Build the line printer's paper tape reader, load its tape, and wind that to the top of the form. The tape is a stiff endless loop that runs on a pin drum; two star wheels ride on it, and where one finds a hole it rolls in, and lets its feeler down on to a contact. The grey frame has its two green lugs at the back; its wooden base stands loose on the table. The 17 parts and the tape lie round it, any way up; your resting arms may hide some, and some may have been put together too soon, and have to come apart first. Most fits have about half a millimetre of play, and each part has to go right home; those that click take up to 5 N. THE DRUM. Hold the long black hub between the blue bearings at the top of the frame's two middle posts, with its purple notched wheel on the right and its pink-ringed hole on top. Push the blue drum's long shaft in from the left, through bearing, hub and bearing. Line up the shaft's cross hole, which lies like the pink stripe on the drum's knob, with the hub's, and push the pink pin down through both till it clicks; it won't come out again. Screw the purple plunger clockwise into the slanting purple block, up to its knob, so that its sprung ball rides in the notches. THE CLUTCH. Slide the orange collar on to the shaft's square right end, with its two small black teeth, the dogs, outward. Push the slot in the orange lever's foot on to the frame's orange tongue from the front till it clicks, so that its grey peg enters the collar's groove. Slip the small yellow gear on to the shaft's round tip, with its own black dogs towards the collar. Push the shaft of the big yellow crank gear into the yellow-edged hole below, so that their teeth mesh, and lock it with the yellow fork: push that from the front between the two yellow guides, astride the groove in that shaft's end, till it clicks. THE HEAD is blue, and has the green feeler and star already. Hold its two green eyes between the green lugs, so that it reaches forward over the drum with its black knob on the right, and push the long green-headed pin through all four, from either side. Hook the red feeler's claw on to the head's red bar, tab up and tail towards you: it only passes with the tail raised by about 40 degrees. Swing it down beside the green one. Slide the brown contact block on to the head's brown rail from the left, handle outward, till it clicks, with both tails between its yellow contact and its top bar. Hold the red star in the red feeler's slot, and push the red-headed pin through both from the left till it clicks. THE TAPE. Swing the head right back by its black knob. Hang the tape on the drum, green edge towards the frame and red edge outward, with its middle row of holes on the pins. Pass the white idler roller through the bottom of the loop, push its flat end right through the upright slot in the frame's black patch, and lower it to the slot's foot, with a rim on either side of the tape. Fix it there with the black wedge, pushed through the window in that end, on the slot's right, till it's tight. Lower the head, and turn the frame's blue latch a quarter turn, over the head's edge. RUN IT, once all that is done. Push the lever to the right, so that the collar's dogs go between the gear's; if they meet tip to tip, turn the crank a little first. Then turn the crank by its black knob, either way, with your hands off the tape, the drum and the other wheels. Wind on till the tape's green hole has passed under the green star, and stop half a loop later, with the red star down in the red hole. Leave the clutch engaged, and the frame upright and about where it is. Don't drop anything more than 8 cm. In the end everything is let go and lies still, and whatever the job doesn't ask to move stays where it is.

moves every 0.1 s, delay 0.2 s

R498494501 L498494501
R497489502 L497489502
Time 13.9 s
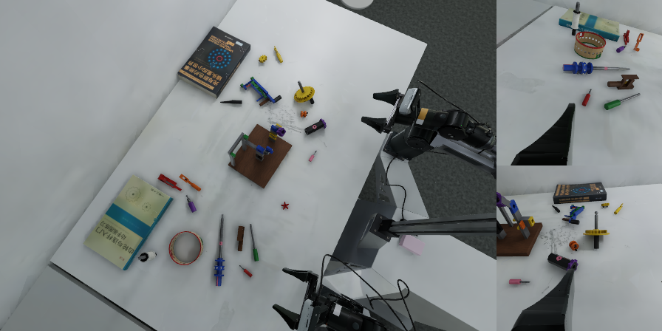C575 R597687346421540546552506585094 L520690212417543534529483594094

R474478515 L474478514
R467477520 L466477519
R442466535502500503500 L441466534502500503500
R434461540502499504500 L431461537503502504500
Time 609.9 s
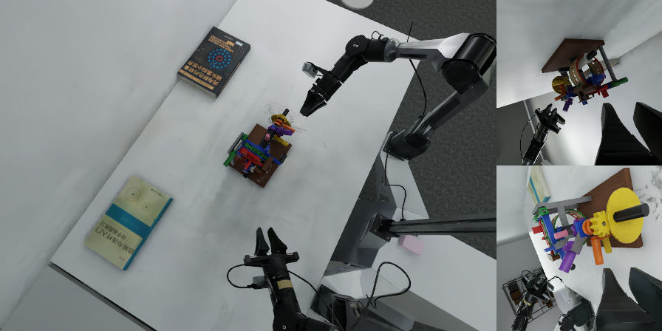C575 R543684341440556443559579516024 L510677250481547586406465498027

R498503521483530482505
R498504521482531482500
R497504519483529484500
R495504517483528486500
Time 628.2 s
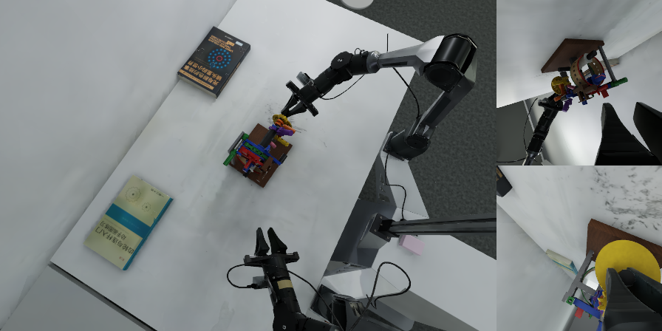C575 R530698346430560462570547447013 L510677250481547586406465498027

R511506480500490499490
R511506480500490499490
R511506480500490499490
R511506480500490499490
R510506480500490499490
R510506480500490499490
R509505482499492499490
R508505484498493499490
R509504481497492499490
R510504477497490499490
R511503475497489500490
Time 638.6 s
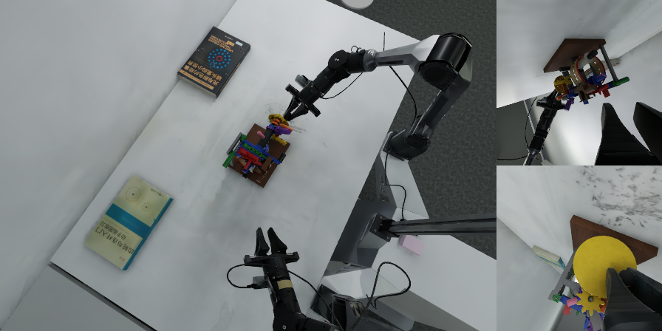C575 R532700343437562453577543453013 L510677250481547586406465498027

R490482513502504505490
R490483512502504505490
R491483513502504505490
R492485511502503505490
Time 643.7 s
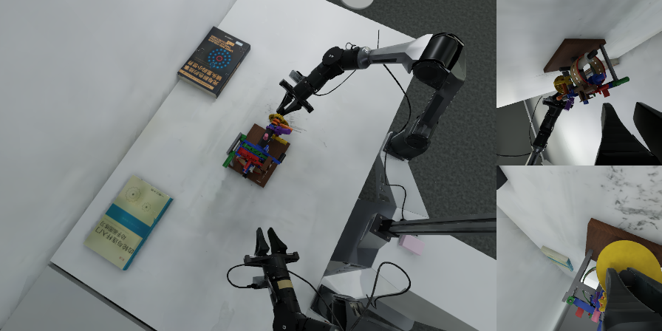C575 R526699347434560455575546451014 L510677250481547586406465498027

R500507501
R500507500
R500506500
R501506500
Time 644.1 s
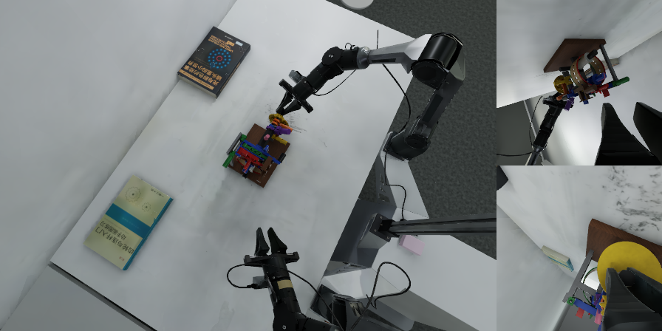C575 R526699347434560455574546452014 L510677250481547586406465498027

R501506500
R501506500
R501505500
R502505499
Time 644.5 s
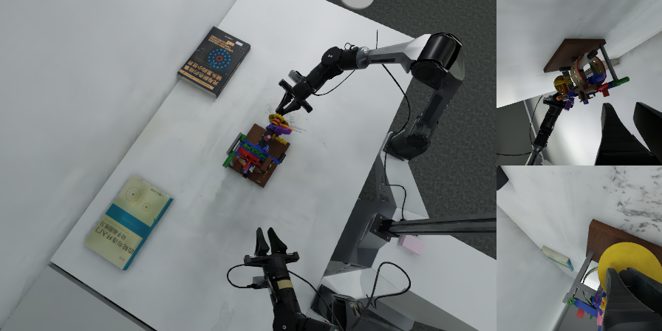C575 R525699347434560455574546452014 L510677250481547586406465498027

R502504499
R503503499
R503502499
R503502498
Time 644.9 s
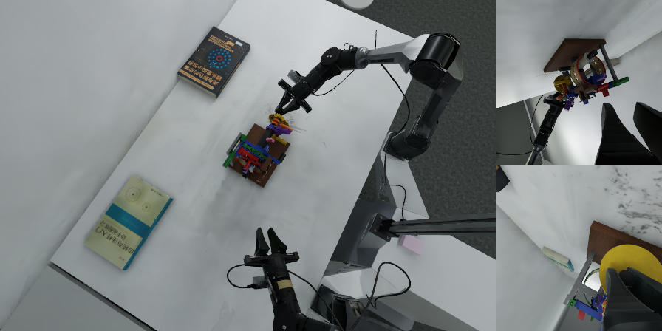C575 R525699348433560455574546452014 L510677250481547586406465498027

R502502498
R502502499
R502502499
R502502499
R502501499
R502501499
R501501499500500500523
R501500499500500500523
R500499500500500500516
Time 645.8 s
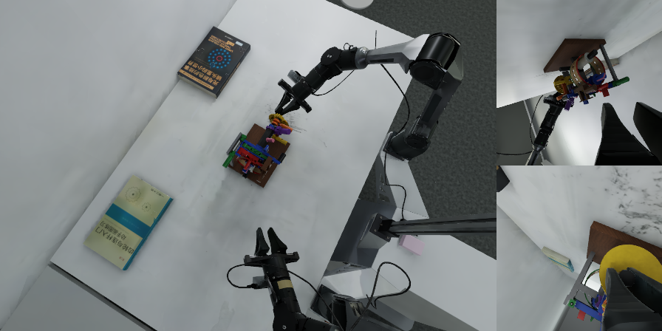C575 R526701347434561455575546453026 L510677250481547586406465498027

R496493502
R497491504
R499490505
R504486508
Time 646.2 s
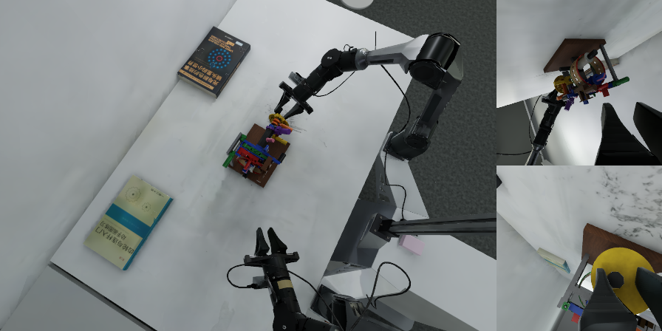C575 R527701347435562455576546453035 L510677250481547586406465498027

R508482509
R515475514
R520470516
R523464518498501502500
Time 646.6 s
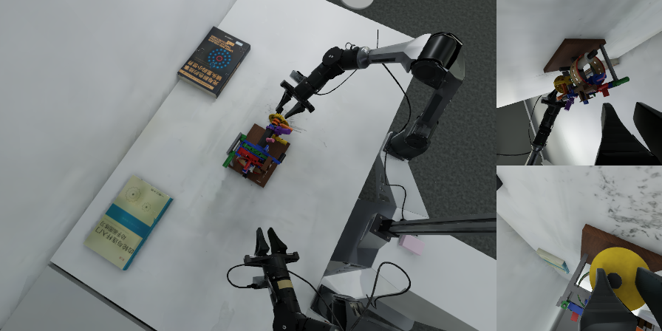C575 R531699350436563455577545454035 L510677250481547586406465498027

R524462518498501503500
R521465516498501503500
R518467514499501503500
R510474509499501503500
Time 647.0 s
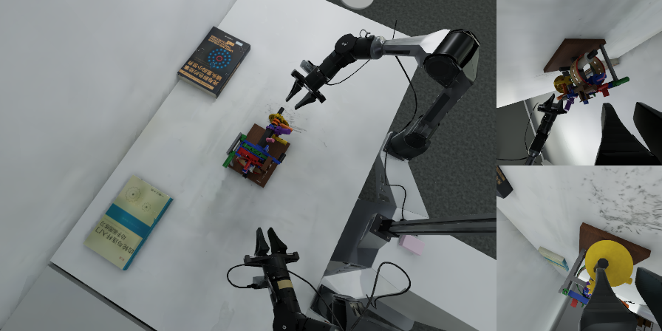C575 R539692355436563455577545454035 L510677250481547586406465498027

R503480505499501503500
R498483503499501503500
R497484503499502503500
R496484503499502503500
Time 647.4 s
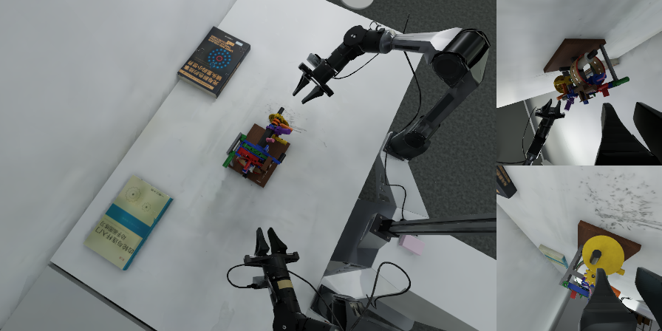C575 R541690356437563454577544454035 L510677250481547586406465498027

R496484503500502504500
R496486503500501503500
R497490502
R498494501
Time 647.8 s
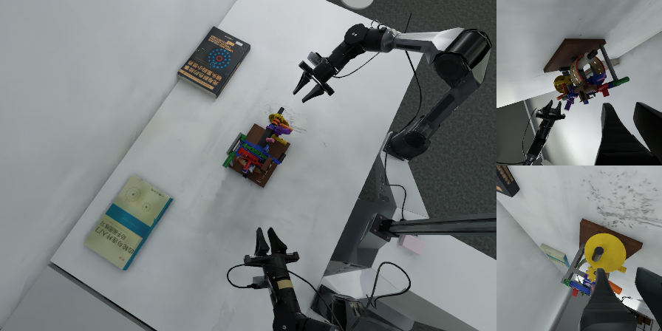C575 R541688357436562455576545454035 L510677250481547586406465498027

R499498500
hold
hold
hold
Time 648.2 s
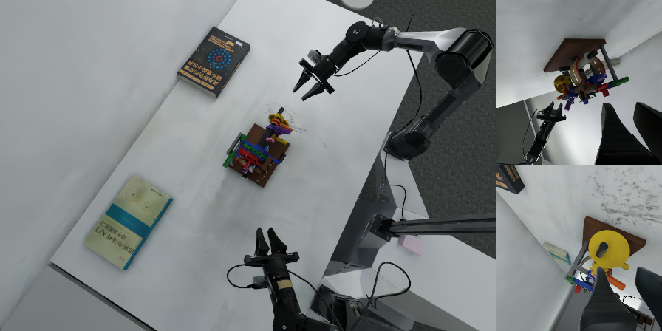C575 R541686357435561455576546453035 L510677250481547586406465498027

hold
hold
hold
hold
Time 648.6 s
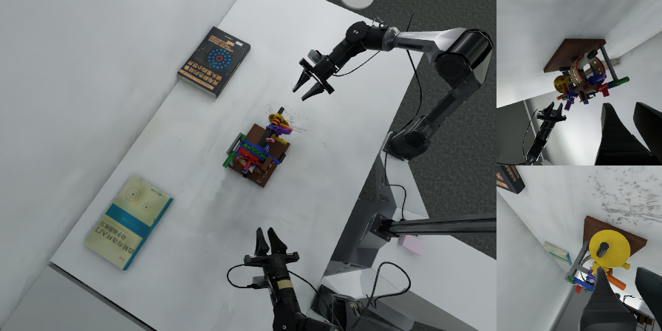C575 R541686357435561455576546453035 L510677250481547586406465498027

hold
hold
hold
hold
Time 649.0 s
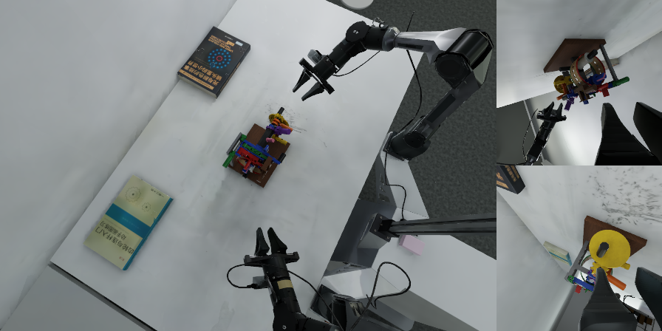C575 R541686357435561455576546453035 L510677250481547586406465498027

hold
hold
hold
hold
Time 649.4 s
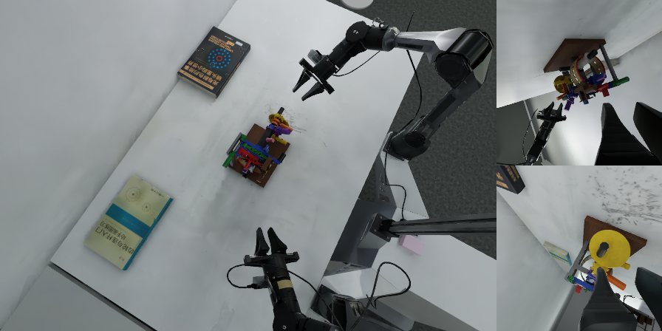C575 R541686357435561455576546453035 L510677250481547586406465498027

done
